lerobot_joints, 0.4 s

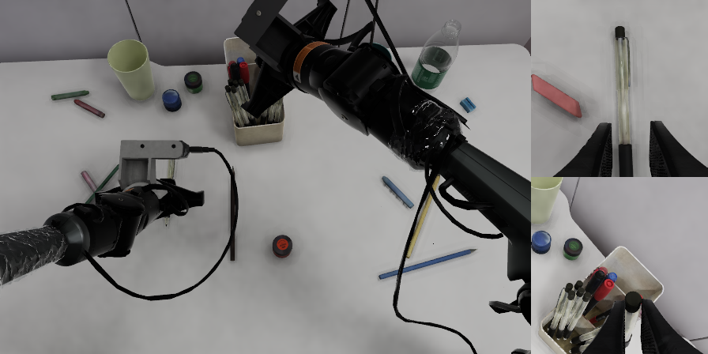R joints 37 101 -87 -18 29 -11, 436 -15 291, 69 39 -62, 69 -62 38, 7. L joints -32 98 -39 -95 -14 72, 330 158 66, 54 -8 -84, -6 -100 5, 21. Camera 18 0 838, 39 -2 -92, -4 -100 0
{"right_j1.pos": 37.1, "right_j2.pos": 100.6, "right_j3.pos": -87.2, "right_j4.pos": -17.8, "right_j5.pos": 29.2, "right_j6.pos": -11.3, "right_grip.pos": 7, "left_j1.pos": -31.6, "left_j2.pos": 98.2, "left_j3.pos": -38.6, "left_j4.pos": -95.4, "left_j5.pos": -14.2, "left_j6.pos": 72.4, "left_grip.pos": 21}

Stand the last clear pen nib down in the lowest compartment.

{"right_j1.pos": 35.6, "right_j2.pos": 105.4, "right_j3.pos": -95.8, "right_j4.pos": -9.7, "right_j5.pos": 34.4, "right_j6.pos": -7.2, "right_grip.pos": 0, "left_j1.pos": -31.6, "left_j2.pos": 98.2, "left_j3.pos": -38.6, "left_j4.pos": -95.4, "left_j5.pos": -14.2, "left_j6.pos": 72.4, "left_grip.pos": 21}
